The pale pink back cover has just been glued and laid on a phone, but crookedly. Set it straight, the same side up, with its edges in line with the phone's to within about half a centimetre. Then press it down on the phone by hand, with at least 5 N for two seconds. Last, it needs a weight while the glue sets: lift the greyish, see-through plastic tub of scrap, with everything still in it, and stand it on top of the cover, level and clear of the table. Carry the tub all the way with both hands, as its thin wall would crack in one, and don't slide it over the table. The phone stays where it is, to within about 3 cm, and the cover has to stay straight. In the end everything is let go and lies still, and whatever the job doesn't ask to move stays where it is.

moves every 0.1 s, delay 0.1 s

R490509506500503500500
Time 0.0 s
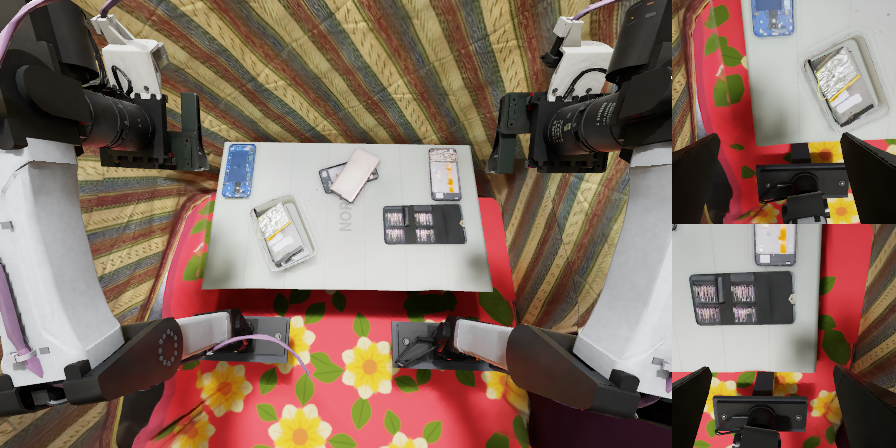C572 R570607309499588547600501500087 L435605310502588548600501494087

R480518513499506500500
R474521515499508500500
R474521514500511500500
R475522515500513500500
R476521515499513500500
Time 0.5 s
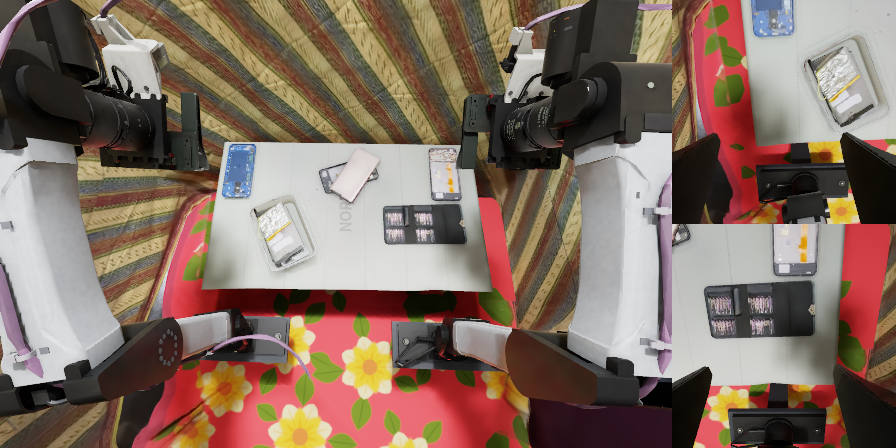C572 R560615314500589545600501497087 L435605310502588548600501494087

R476522516499514500500
R476524518499514499500
R476525517499513499500
R476524518500513499500
R476524519500514499500
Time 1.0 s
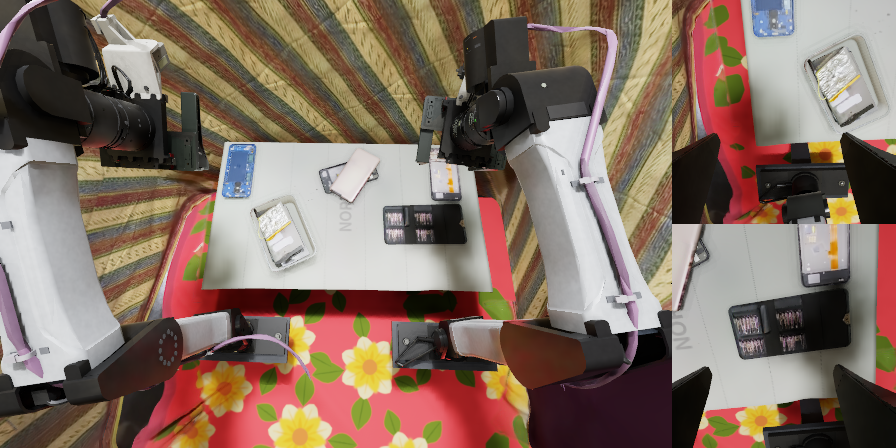C572 R548625321505590543599501486087 L435605310502588548600501494087

R477524518500513499500
R476525519500513499500
R475525519500513499500
R475524519500513499500
R475522521501513500500
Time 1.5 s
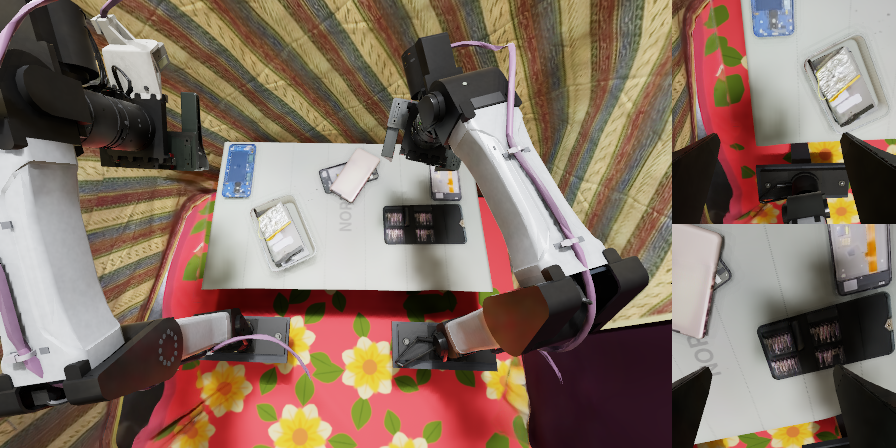C572 R537637327511592539597499475087 L435605310502588548600501494087

R473519524503513500500
R473514526505512500500
R471512527505512500500
R472512528505512500500
R473511527505512501500
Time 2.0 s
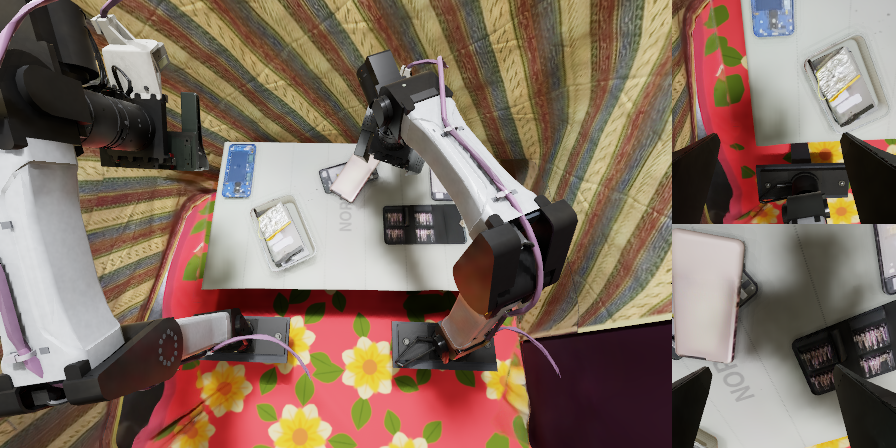C572 R525649333516593533593497463087 L435605310502588548600501494087

R481506520505509500500
R484502517505508500500
R486500517505507500500
R486501517505506500500
R487503514504505499500
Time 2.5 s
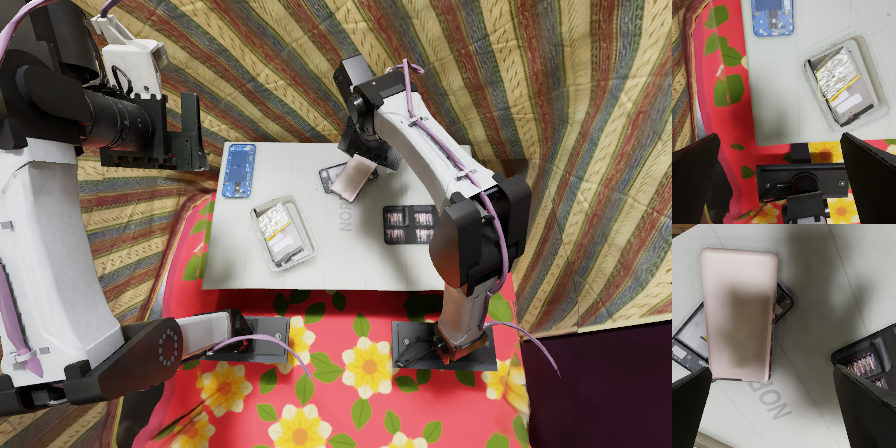C572 R518655339519593532589498455087 L435605310502588548600501494087

R489501513504505499500
R490498512504504499500
R492497512504504500500
R492497512504503500500
R492498511503503499500
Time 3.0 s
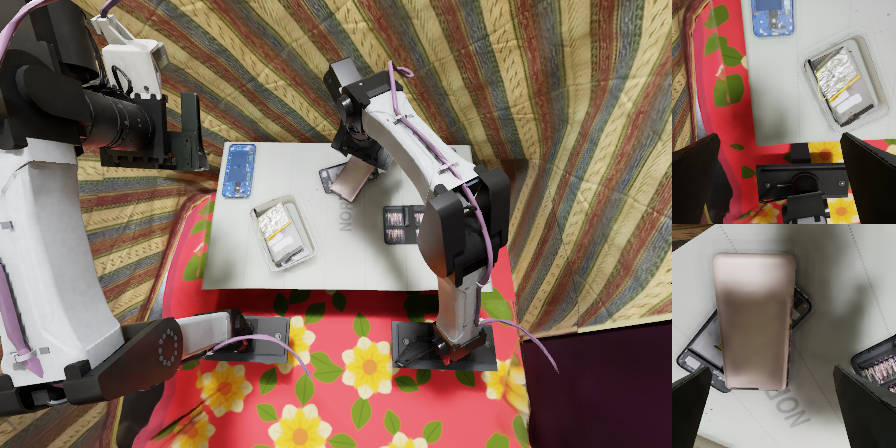C572 R515658341520593531587498451087 L435605310502588548600501494087

R492498510503503499500
R494497509504502499500
R496495508504501499500
R497493508504501499500
R497493508504501499500
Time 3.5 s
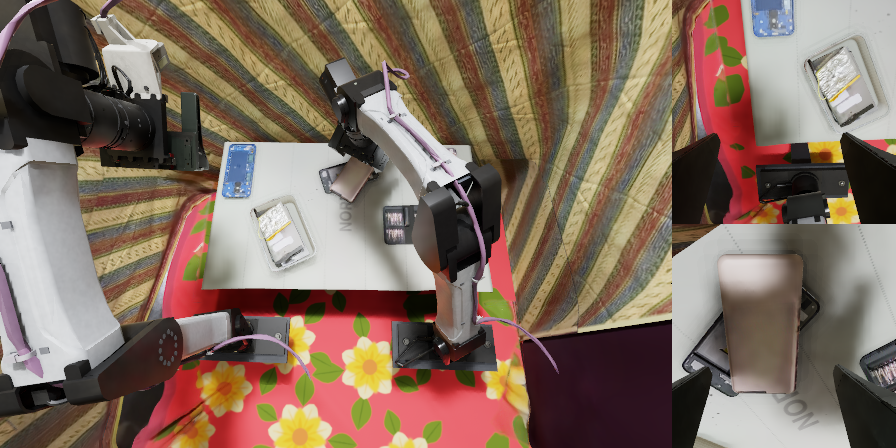C572 R513659342521593530586497449087 L435605310502588548600501494087

R497493508504501499500
R497494508504501499500
R498495506
R499498504
R500499502
hold
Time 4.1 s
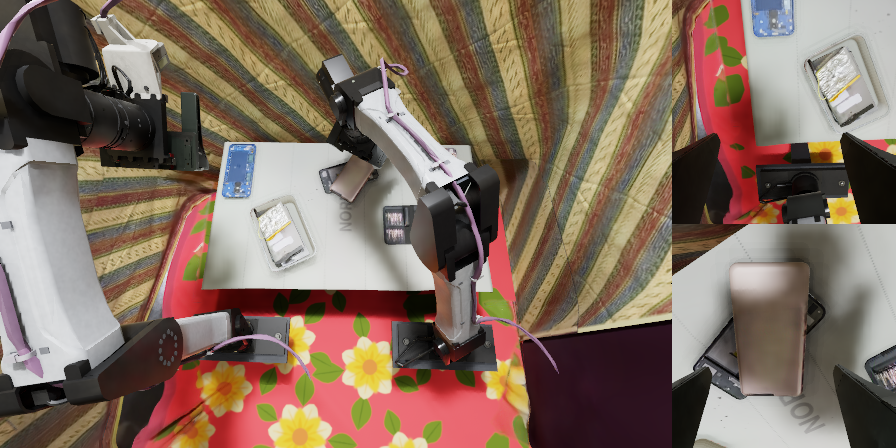C572 R513658343522592533586498448087 L435605310502588548600501494087

hold
hold
R498509499493500505500
R497519498486500509500
R495528497481500513500
R497531497478501516500
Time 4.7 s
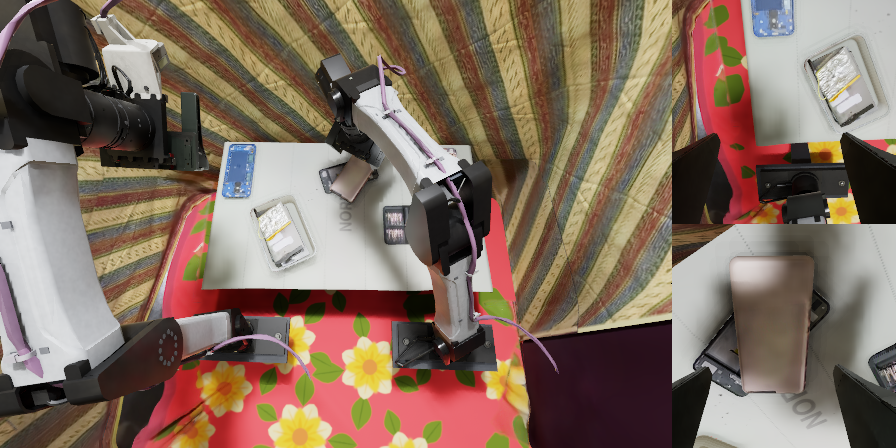C572 R511661343520594527586497448087 L435605310502588548600501494087

R497527497479501517500
R494521497482500516500
R492516497485499515500
R493512498491498512500
R496510499495499509500
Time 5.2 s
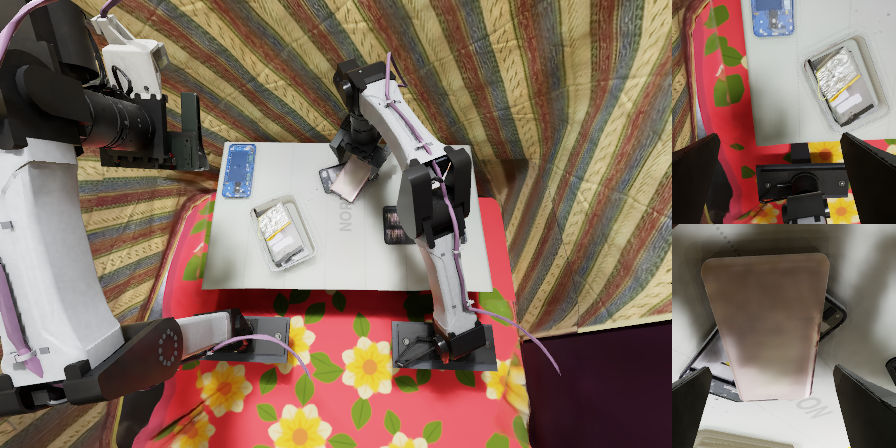C572 R511672342507600502584496447087 L435605310502588548600501494087

R499507498497499506500
R501507498498499504500
R503510497497499503500
R504513495496499503500
R504511495496499503500
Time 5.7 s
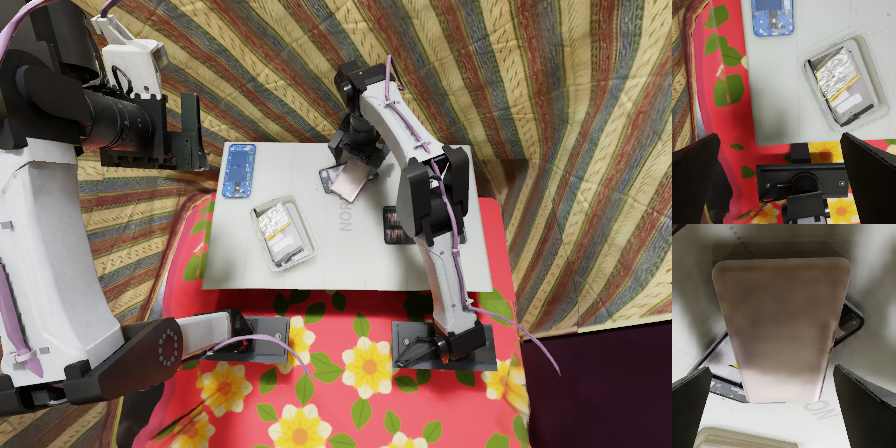C572 R509673343503600502585499447087 L435605310502588548600501494087

R505511493496499502500
R505511494496500502500
R505509494496500502500
R505506495496500502500
R505506495496500502500
